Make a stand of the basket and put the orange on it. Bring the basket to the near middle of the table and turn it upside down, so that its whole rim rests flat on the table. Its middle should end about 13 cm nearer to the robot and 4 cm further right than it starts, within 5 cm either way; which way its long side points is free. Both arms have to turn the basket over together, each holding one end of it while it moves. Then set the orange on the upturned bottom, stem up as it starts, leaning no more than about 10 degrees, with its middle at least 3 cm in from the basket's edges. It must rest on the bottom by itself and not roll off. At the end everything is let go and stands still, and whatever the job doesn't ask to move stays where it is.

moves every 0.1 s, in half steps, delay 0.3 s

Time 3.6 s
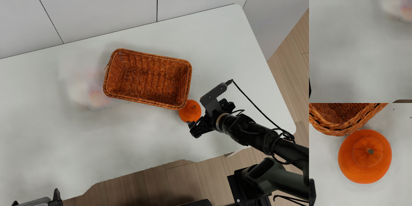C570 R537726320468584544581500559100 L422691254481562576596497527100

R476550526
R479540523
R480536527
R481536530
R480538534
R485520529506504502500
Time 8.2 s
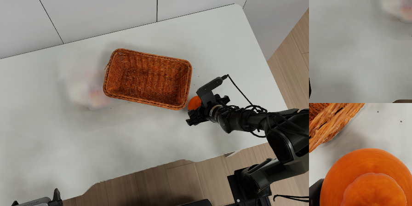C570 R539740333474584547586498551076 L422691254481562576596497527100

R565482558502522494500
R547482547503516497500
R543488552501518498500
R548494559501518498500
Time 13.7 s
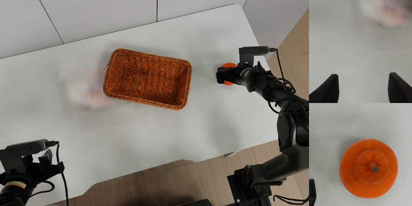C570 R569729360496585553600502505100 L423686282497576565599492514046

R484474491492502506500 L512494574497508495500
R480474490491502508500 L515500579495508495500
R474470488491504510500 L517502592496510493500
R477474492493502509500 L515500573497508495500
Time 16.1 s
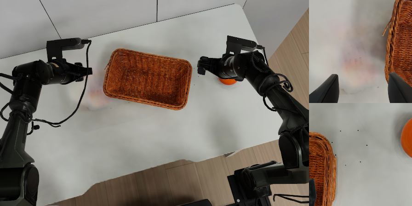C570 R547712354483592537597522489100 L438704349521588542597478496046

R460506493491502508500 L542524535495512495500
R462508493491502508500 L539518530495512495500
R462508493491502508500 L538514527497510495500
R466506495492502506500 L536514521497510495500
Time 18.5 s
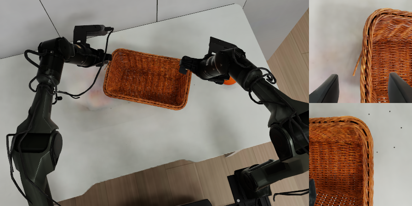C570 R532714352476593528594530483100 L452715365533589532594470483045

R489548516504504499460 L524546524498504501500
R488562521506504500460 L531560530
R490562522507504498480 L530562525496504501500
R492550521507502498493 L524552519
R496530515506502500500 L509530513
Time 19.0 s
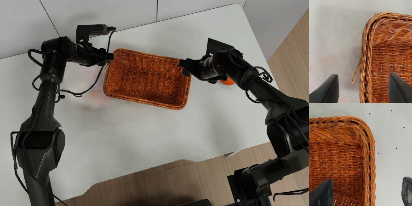C570 R530719353476593528594530481059 L455719368534589532594470482045

R498526514506500500500 L505522512
R499524512 L505518512499498502500
R497526510 L505520512
R498524508 L506520508
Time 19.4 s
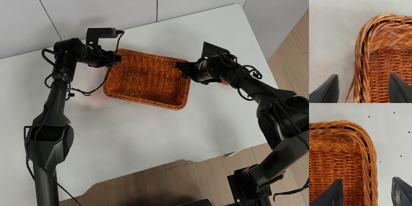C570 R529726356477592530593530480046 L459727370535589529593470480045

R498520508 L505520505
R498518508 L502518507
R498518508504500499500 L502516507
R495516509 L502516509
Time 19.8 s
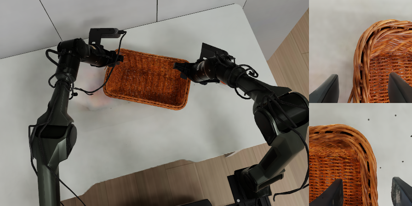C570 R528730357477592531593530480046 L460730372535589529593470480045

R498512506 L498510506
R501506504 L497506503
R501502502 L495502503
L495502503
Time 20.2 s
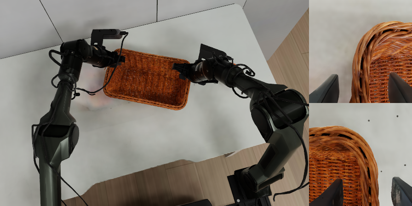C570 R528733358477592531593530480046 L461733373535589529593470480045

L495502503
R501502502 L495502503
hold
hold
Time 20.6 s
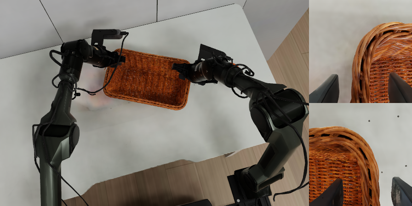C570 R527733358477592532593530480046 L461733373535589529593470480045

hold
hold
hold
R500500500501500498460 L500500500498500499460
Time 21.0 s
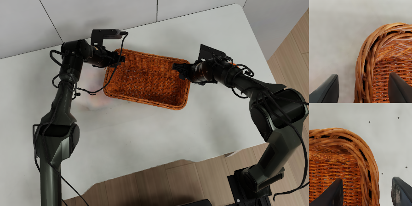C570 R527733358477592533593530480046 L461734373534590529594471481045

R500500500500500500460 L500500500498500499460
R500500500500500500470 L501500498498500499470
R500500500500500500487 L501500496498500499488
R500500500500500500487 L501500498500500500488
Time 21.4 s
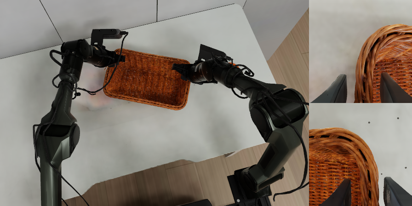C570 R528733358478592533593530480022 L461733373534590529594471481022

R500500500500500500487 L501500498500500500488
R501490502 L501490498
R500480506502498501490 L501480498502498499490
R501472511504496499490 L501474498504496499490
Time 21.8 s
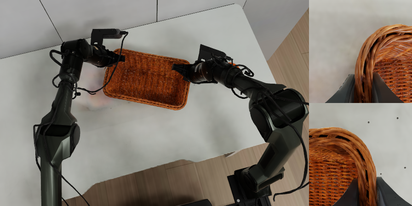C570 R528733358478592533594530481014 L461733373534590529594471481013

R500466515507494498490 L499468498507494498490
R500462523511490497490 L499464502511490497490
R499462531516488496490 L499462504516488496490
R500462537516486494490 L501464502518486495490
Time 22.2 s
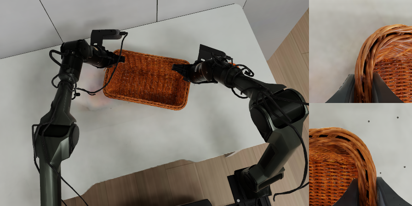C570 R528733358478592532594529482014 L460733372534590528594470482013

R503464540518484495490 L503466503520484495490
R502464544521484493490 L503464503524482494490
R502466544523482494490 L506464502526482495490
R501466548525482493490 L505464504528482496490
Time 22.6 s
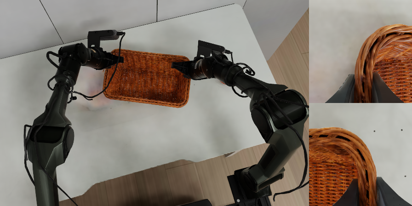C570 R527729361478591536596527490014 L459730371532588534595470487013

R500468550529482494490 L505460504530480496490
R500468552531482494490 L506458502534480497490
R499470554535482495490 L506458502538478498490
R498470551538484496490 L508458502542480499490
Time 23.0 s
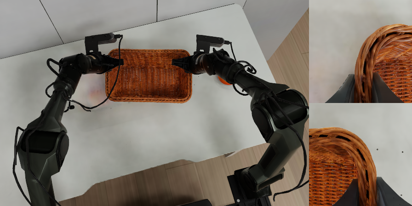C570 R528726367477588542597524503014 L459729369530584546595469494013

R498472549542484497490 L510458501546482500490
R496474543547486503490 L510456503551486504490
R497472539550488508490 L509454505557486506490
R496472534551488512490 L509452505560488509490
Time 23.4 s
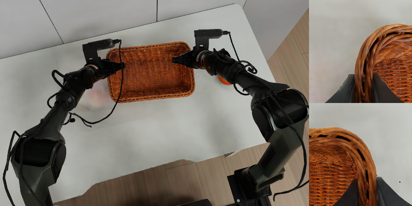C570 R527723373475580554597518518014 L459726367523575562595469502013

R495470532552488515490 L509454505559490511490
R496476528552488515490 L508462500557490512490
R495480526552488515490 L507468496557490512490
R495484524554490515490 L508478494556490514490
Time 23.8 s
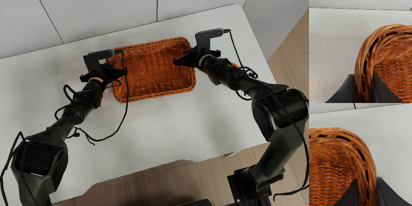C570 R527721378469566568595515528014 L459724367516560579596472503013

R494490521550490514490 L509486492552490513490
R496492515538492511490 L508492494538492511490
R497496512531492509490 L509500492531494509490
R497502510527494508490 L509506490526494510490
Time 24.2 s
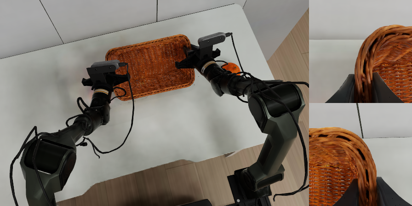C570 R527721381459540582591513539014 L459721366506532594598478501013

R497508510527494508490 L510512488526494510490
R496510505523494507490 L508514488524496509490
R499510504513496504490 L509514490515498506490
R499510502 L508512494505500504490
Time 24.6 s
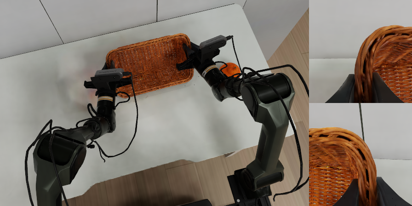C570 R526720384454523586589510545014 L460720366501514599598483502013

R499510502 L505514495
R498510501 L507514496
R498510501 L505514495
R500510500 L505514495
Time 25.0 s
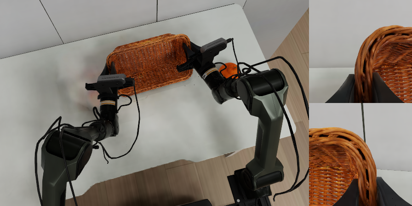C570 R526720384452513587588508547014 L460720365499506600599485502013

R502508501 L505512497
R500508500 L507510498
R500508500 L505510497
R500508500 L505510497
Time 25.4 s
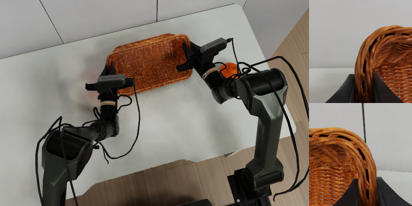C570 R526720384452513587588508548014 L460720365498505600599485503013

R502508501 L504510499
R502506501 L504510499
R502506501 L504508499
R501506498 L504508499
R501506498 L504508499
R500506500 L504508499
R502504501 L504508499
R502504499 L502506499
L502506499
L502506499
L502504499
L502504499
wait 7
R502506494498500499490 L504506495
R503508490496500499490 L505510491496502501490
R503510490 L505510489
R504510485495500496490 L506512485493502502490
R506510479495500496490 L508510479493502502490
R506510479495500496490 L510510480493502502490
R504508485 L509510484494502500490
R503506488 L506508487494502500490
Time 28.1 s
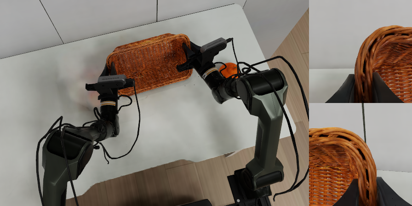C570 R526720384452513587588508548014 L460720364498504600599485502013

R505506491 L505508489494502500490
R505506491 L507508491
R502506492 L507508491
R502506494 L504506493
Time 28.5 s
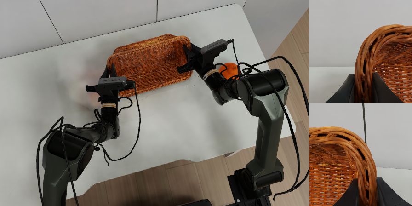C570 R526721383452514586588508548014 L460720363498505600599486502013

R502504494 L504506493
R501504496 L504508493
R501504498 L504508493
L504508495
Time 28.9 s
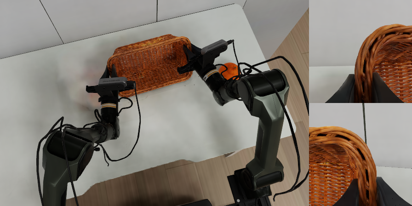C570 R527721382452515586588507548014 L461721363499505600599486502013

L504508495
L504508493
L504508493
L504508495
R502502499491502495526 L504508493486504498526
R502504499484506489526 L504508493478506498526
R502498501478510483518 L502502494468510497519
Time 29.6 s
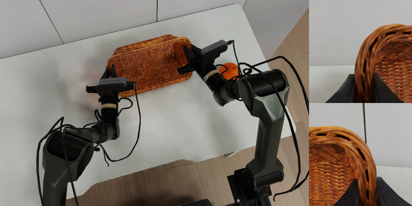C570 R527721382452515586588507548014 L461721363499505600599486502013

R496454515485510485500 L481454509474506495500
R495436526489510487500 L469424520479504492500
R494434529489508487500 L464420523479504494500
R491436531489506488500 L466424524477504493500
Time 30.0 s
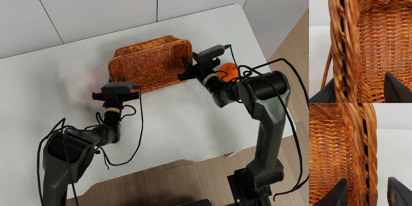C570 R529732377458540582590507543038 L466734357508531595599488496038

R491436531488504490500 L467422528476504495500
R491436531488502490500 L468420531476504495500
R491436533486500490500 L468420532476506495500
R488438534486498492500 L468422532478506496500
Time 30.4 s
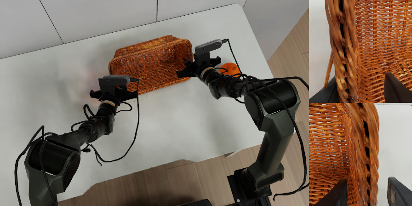C570 R530732376468560573593504537038 L467734355515554583598485492038

R486438534483496493500 L468424532476504497500
R488440534483492495500 L470424533478502496500
R490442537481486495500 L471426535478502496500
R490448537480480496500 L473432536478500496500
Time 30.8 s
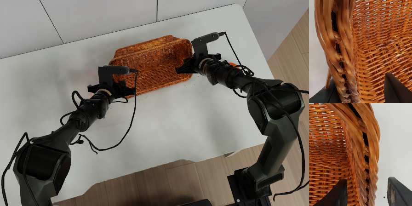C570 R530732375475577558593503536038 L466734353521574564598484486038

R494454536480476496500 L472442532478500498500
R496458536484470499500 L472444532480498498500
R496458536485468500500 L474444532484498498500
R497460539489466501500 L474444534486496498500
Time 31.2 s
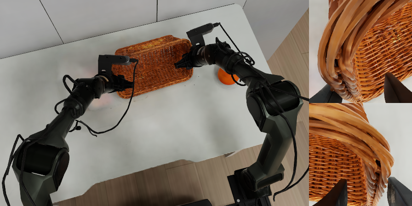C570 R529730374475590537590507543038 L466731353524587543597482483038

R497460539491464502500 L474444534488496497500
R497462539494462500500 L474446534488496497500
R498462537494462500500 L476446535490496497500
R497464539503474503500 L478446535499494496500
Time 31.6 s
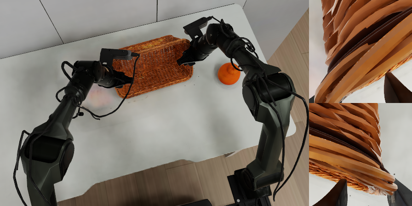C570 R529729373472595512580516557038 L466731352523594523596481481038

R499466539512488503500 L478446535510490494500
R499468541517498505500 L477446537516488494500
R498468545522502504500 L478446540519488493500
R498468545522502504500 L480446542519488493500
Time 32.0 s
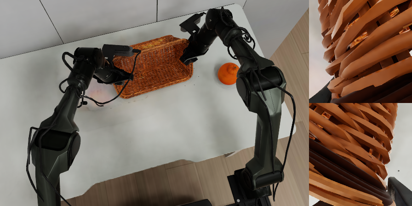C570 R529729372472596494569524569038 L465731352521597509596481480038

R498468545522502504500 L480446542521488493500
R497472539520502504500 L483452537519490493500
R498480529515502504500 L490462526514494494500
R498486520512502503500 L499474516509496496500
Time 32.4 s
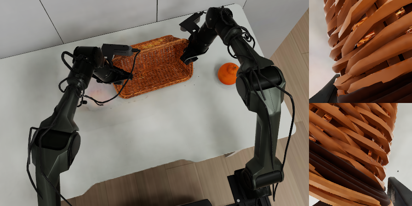C570 R529728373472596494568524569038 L464730353521597510596481481038

R499490512506500502500 L504486507
R498496506 L505494504
L504498501
L504500499
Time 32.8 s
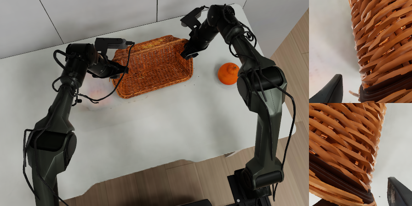C570 R529726377470596501568521571038 L462725356523596517597480484038

R501502496 L502500499
R499502496 L502502499
R499502496
hold
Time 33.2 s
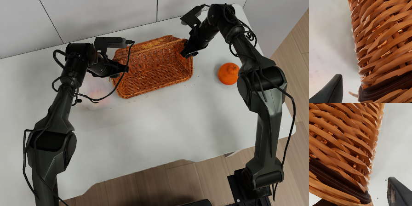C570 R529725378470595502568520571038 L462725357523596518597480484038

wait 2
R501502498500500500462 L501500498500500500462
R500502500500500500462 L501502498500500500462
R500502500500500500478 L500502500500500500477
R501502498498500499487 L500502500498500499487
R501502498500500500487 L500502500498500499487
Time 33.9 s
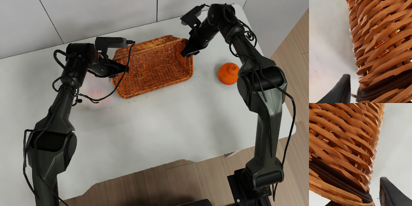C570 R528725378470595502568520571019 L463725357523596518597480484019

R501502498500500500487 L498500499500500500487
R502500499502502501490 L500498500502502501490
R504498493504502501490
R505494489508504502490 L502494501508504502490
R508490488512506503490 L502490501512506503490
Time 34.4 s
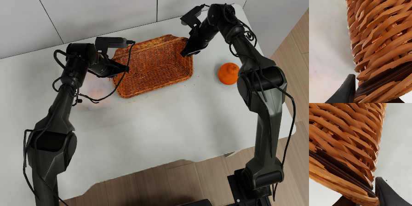C570 R528725378470595502568520571014 L463725357523596518597480484014

R509486484517508505490 L504484501519508505490
R509480482523510507490 L503478505523508507490
R509476482527510508490 L502474507529510506490
R509474484529512506490 L502472509531510507490
